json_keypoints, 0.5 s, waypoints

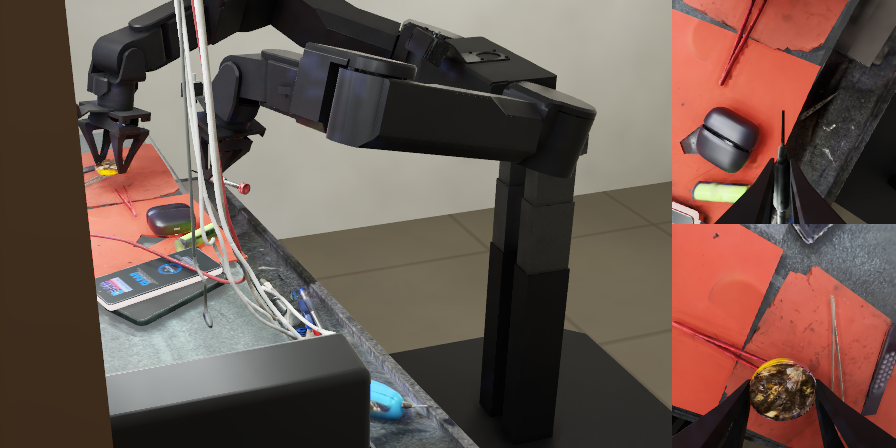R 696 -133 65, 16 7 -98, 55 -83 3, 51. L 561 -1 82, 30 -23 -93, -85 -50 -15, 12. Base. Camera 848 1440 649, -29 -86 -41, -95 32 0
{"right": {"points": [676.6, -141.0, 183.4, 676.5, -103.6, 64.0, 715.6, -162.4, 66.4]}, "left": {"points": [524.8, 27.0, 193.0, 547.0, -8.7, 79.5, 574.5, 7.6, 84.3]}, "base": [0.0, 0.0, 0.000]}

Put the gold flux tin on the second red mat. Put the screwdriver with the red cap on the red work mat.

{"right": {"points": [644.8, -274.2, 179.4, 648.8, -252.6, 60.6, 672.5, -268.4, 61.9]}, "left": {"points": [664.1, 68.8, 194.7, 691.5, 32.7, 83.1, 709.5, 40.5, 86.8]}, "base": [0.0, 0.0, -0.001]}
